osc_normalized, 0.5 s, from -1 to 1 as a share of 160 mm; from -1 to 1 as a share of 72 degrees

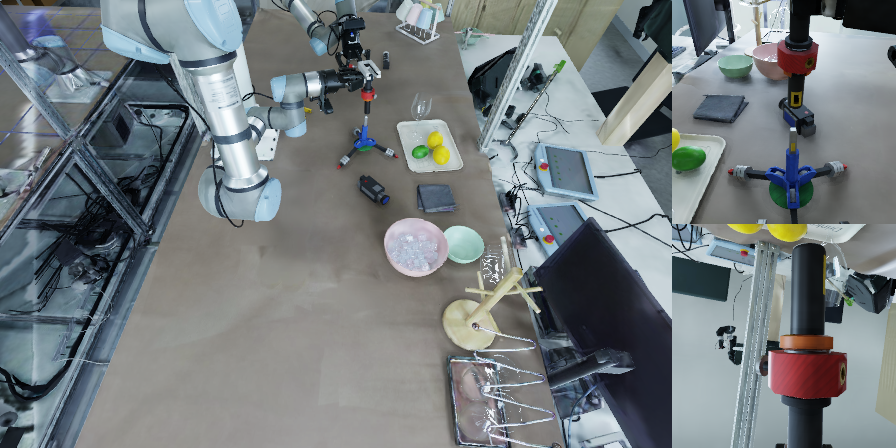R 487 -66 345, 95 32 -2, -32 94 -13, 27. L 447 112 236, 20 -80 -57, -97 -24 0, 50. Camera 439 -1150 1009, -3 58 -82, 100 6 0

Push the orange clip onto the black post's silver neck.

[0.002, 0.005, -0.118, 0.008, 0.001, -0.001, 1.00, 0.002, -0.004, 0.001, 0.000, 0.000, 0.000, -0.15]
